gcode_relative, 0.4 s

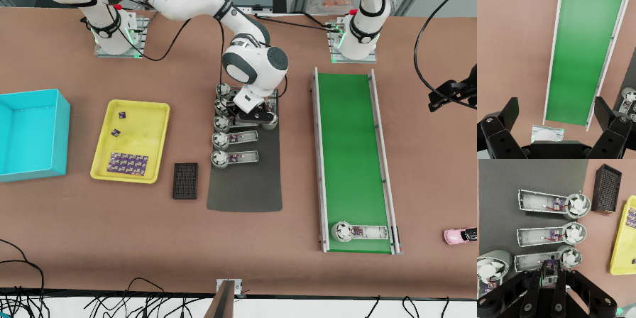R 391 19 75, 4 -29 -95, 10 -95 30, 28. L 551 508 466, -5 5 -100, 12 -99 -6, 88. Camera 885 23 1039, -32 0 -95, -2 100 1

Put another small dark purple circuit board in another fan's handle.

T1 G91 G1 X-0.9 Y-0.5 Z-16.5 A0.0 B0.0 C0.0 S0.0
T2 G91 G1 X0.0 Y0.0 Z0.0 A0.0 B0.0 C0.0 S88.6
